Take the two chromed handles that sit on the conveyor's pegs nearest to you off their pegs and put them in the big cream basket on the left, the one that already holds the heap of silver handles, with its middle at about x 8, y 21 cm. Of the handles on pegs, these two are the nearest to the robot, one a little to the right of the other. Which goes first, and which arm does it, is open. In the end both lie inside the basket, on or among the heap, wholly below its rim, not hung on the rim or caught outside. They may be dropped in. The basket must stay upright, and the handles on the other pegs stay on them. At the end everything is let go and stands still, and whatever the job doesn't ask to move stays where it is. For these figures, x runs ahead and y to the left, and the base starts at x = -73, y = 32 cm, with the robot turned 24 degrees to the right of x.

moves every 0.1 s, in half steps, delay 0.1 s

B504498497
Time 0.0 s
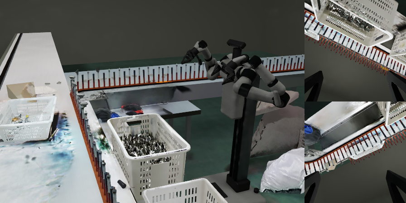C520 R555614791426562474501462407089e628642856 L595614673426562474558539428089e693643667

B508495496
B512492496
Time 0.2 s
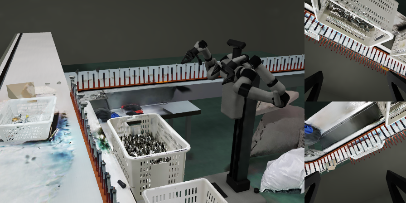C520 R555614791426562475500462407089e628642856 L594614673426562474557539428089e692643667

B515490496
B517489495
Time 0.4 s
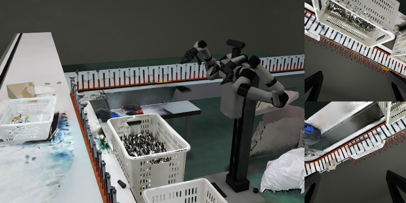C520 R553614792426562475500462407089e627642856 L593614674426562475557539427089e690643667

B517489495
B517489496
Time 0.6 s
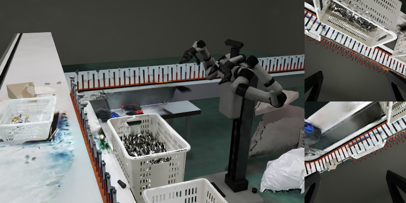C520 R551614793426562475499462407089e625642857 L589614675426562475557539427089e687643667

B517489496
B517489496
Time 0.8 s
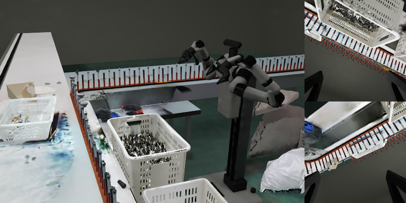C520 R549614794426562476499462407089e623642857 L587614675426562475556539427089e685643668

B517489496
B516489495
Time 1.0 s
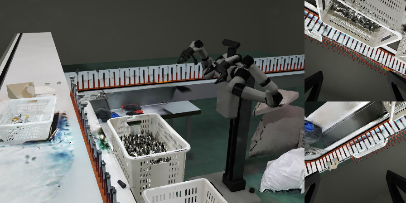C520 R547614795426562476499462407089e621642858 L584614676426562476556539427089e682643668

B516489495
B516489495
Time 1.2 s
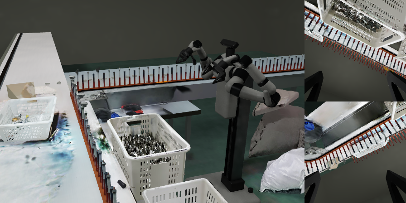C520 R544614796425562476498462407089e619642859 L581614677425562476556539426089e679643669

B517489496
B517489496
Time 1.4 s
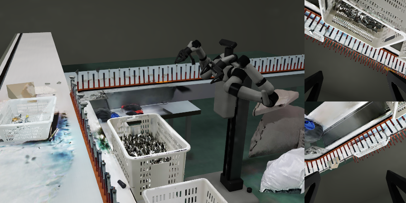C520 R542614798425562477498462407089e617642860 L578614678425562477555539426089e675643669

B517489496
B517489496
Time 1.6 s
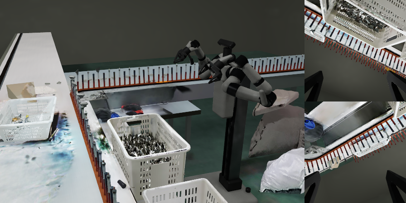C520 R540614798425562477497462407089e616642860 L576614679425562477555539426089e673643669

B517489495
B517489495
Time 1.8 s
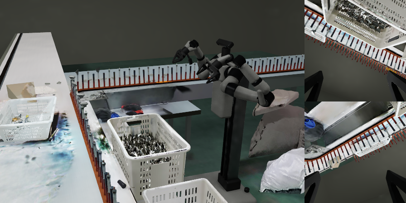C520 R538614799425562477497462407089e614642861 L573614680425562477555539426089e670643670

B516489496
B516488496
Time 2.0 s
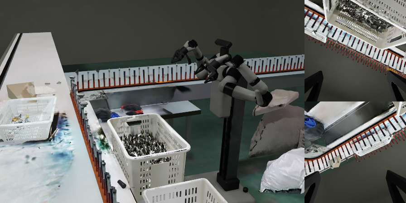C520 R535614801425562478496462407089e612642862 L570614681425562478554539425089e667643670

B516488496
B517489495
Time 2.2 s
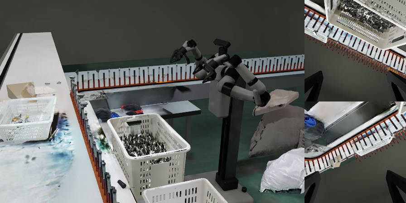C520 R533614802425562478496462407089e610642863 L567614682425562478554539425089e665643671

B517489495
B517489496
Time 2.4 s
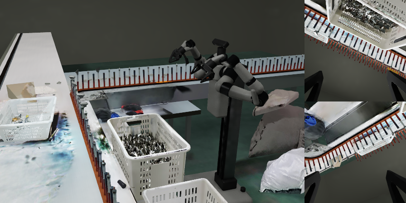C520 R531614803425562478495462407089e608642864 L564614683425562478554539425089e662643672

B517489496
B517489496
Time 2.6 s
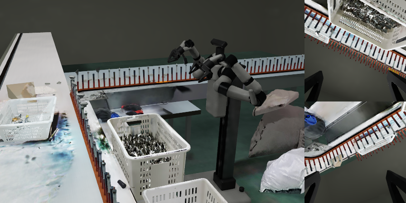C520 R529614804425562479495462407089e606642864 L562614684425562479553539425089e659643672

B517489495
B517489495
